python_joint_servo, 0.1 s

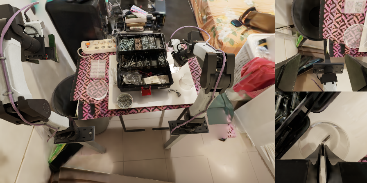R joints -6 101 68 -33 -27 -44, 383 -294 43, 39 42 -82, 70 -71 -3, 6. L joints 11 85 110 -88 5 10, 269 352 287, 46 -1 -89, -1 -100 1, 87. Camera -199 -20 836, 46 -3 -89, -7 -100 -1
right.servo_j([-0.096, 1.770, 1.184, -0.580, -0.471, -0.767])
right.gripper.move(0.006)
left.servo_j([0.188, 1.480, 1.914, -1.535, 0.095, 0.171])
left.gripper.move(0.087)

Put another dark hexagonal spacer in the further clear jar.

right.servo_j([-0.086, 1.804, 1.152, -0.500, -0.464, -0.766])
right.gripper.move(0.000)
